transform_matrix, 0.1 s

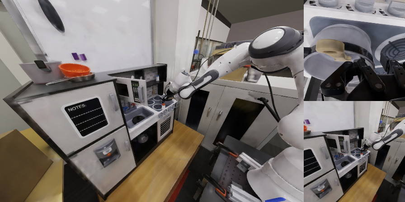R 725 -139 35, 51 9 -85, -17 99 0, 38. Camera 227 451 464, 67 -57 -48, -67 -74 -4
matrix: -0.842 -0.171 0.511 0.725 -0.145 0.985 0.091 -0.139 -0.519 0.002 -0.855 0.035; gripper: 0.038

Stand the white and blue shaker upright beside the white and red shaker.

matrix: -0.836 -0.171 0.521 0.727 -0.145 0.985 0.090 -0.139 -0.529 0.000 -0.849 0.042
